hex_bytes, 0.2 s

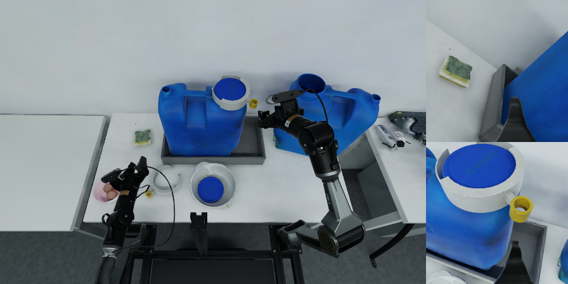R 193 570 453, -28 58 77, 94 0 34, 54. L -272 777 364, 1 20 98, 80 -59 11, 55. Camera 996, 2 86 51, 100 -2 0

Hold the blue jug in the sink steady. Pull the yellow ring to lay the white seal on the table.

800800800800800800752817A838CA63A7CF61A744
